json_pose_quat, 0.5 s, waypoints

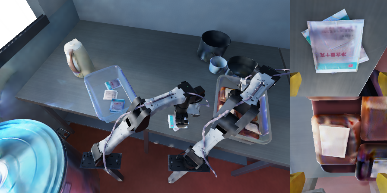R 252 -477 179, 2 -2 -100, -29 -96 2, 83. L 232 -188 79, -1 -1 -100, -100 -4 1, 92. Camera -179 -20 890, 56 3 -83, 3 -100 -1
{"right": {"position": [0.252, -0.477, 0.179], "rotation": [0.010, 0.989, -0.147, 0.012], "gripper": 0.083}, "left": {"position": [0.232, -0.188, 0.079], "rotation": [0.008, 0.722, -0.692, 0.001], "gripper": 0.092}}

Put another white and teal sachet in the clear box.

{"right": {"position": [0.250, -0.473, 0.196], "rotation": [0.020, 0.988, -0.147, 0.028]}, "left": {"gripper": 0.094}}
